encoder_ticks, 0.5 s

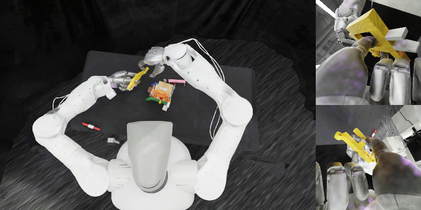R joints 113 -25 -13 73 -82 23 29, 490 36 400, -10 25 -96, -64 -75 -12, 32, tips -46 -75 199, -44 -114 199, -24 -78 98, -3 -82 92, 18 -87 80. L joints 106 -54 -37 89 18 32 0, 472 93 344, -28 -94 21, 61 -34 -72, 13, tips -41 82 193, -42 103 194, -25 75 101, -5 78 96, 15 80 86. Camera 42 -27 1288, 30 1 -96, 2 -100 -1
3329,1760,1902,2873,1113,2310,2379,32,-46,-75,199,-44,-114,199,-24,-78,98,-3,-82,92,18,-87,80,3253,1439,1628,3056,2248,2414,2052,13,-41,82,193,-42,103,194,-25,75,101,-5,78,96,15,80,86

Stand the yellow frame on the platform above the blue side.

3328,1759,1902,2873,1112,2310,2379,34,-46,-75,199,-43,-114,199,-24,-78,98,-3,-82,92,18,-87,80,3245,1460,1636,3057,2259,2399,2060,0,-41,82,193,-42,103,194,-25,75,101,-5,78,96,15,81,86
